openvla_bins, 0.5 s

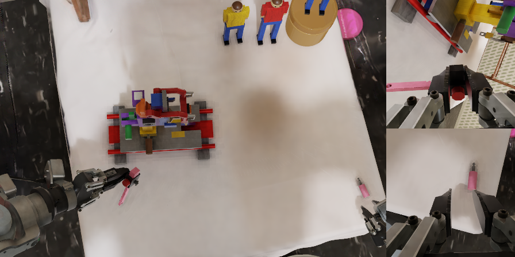R 364 162 1297, -19 -29 94, 87 -49 3, 26. L -141 92 1262, 74 -27 62, 33 -65 -68, 16. Camera 1359, 0 -24 -97

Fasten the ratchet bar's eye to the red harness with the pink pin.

134 120 136 117 123 142 67 128 128 128 128 128 128 0
